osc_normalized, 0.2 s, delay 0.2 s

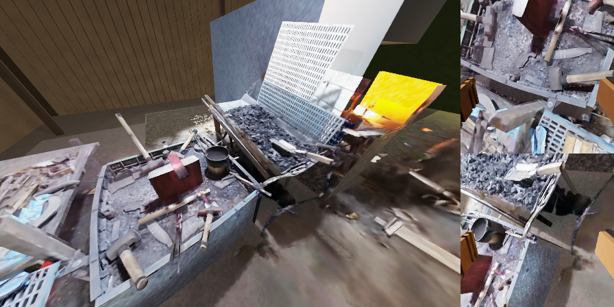R 430 -494 689, 78 2 -62, -40 -75 -53, 68. L 383 488 674, 56 -2 -83, -56 -75 -36, 68. Base. Head 0 38. Camera 262 2 845, 79 0 -62, 0 -100 0

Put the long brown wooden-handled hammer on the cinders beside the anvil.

[0.000, 0.000, 0.000, 0.000, 0.000, 0.000, -1.00, 0.000, 0.000, 0.000, 0.000, 0.000, 0.000, -1.00, 0.060, -0.009, -0.027, 0.000, 0.000]
